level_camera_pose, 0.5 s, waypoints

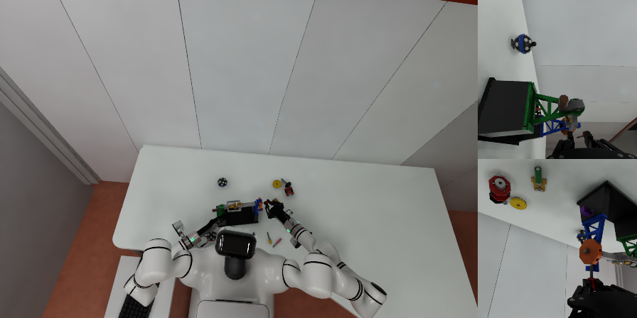R 160 1208 485, -57 31 76, -77 11 -62, 11. L -39 1271 437, 80 0 60, 0 -100 -1, 21. Camera 1423, 2 86 51, 100 -3 0
R540802371443531576423511438011 L490818359580500560500400499021

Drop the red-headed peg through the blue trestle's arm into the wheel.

R535797375440511580420504440000
